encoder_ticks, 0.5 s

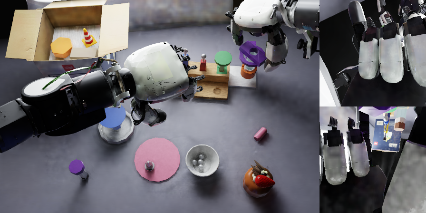R joints -14 -78 106 -117 33 43, 585 -158 113, -30 38 -88, -79 -61 0, 70, tips 37 120 70, 41 24 77, 22 73 5, 37 71 -9, 48 71 -25. L joints 17 -62 60 67 -17 8, 435 13 154, -39 -49 -78, 52 -82 25, 38, tips 44 -103 71, 44 -38 74, 22 -72 11, 34 -72 -3, 47 -70 -18. Camera 136 -7 712, 47 7 -88, 1 -100 -8
1885,1159,3253,718,2422,2536,70,37,120,70,41,24,77,22,73,5,37,71,-9,48,71,-25,2237,1339,2732,2815,1857,2138,38,44,-103,71,44,-38,74,22,-72,11,34,-72,-3,47,-70,-18

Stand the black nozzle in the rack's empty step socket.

1946,1175,3234,629,2448,2612,76,37,120,70,42,24,77,22,73,5,37,71,-9,48,71,-25,2251,1344,2586,2953,2068,2228,31,44,-101,71,44,-39,74,22,-72,11,34,-72,-3,47,-70,-18
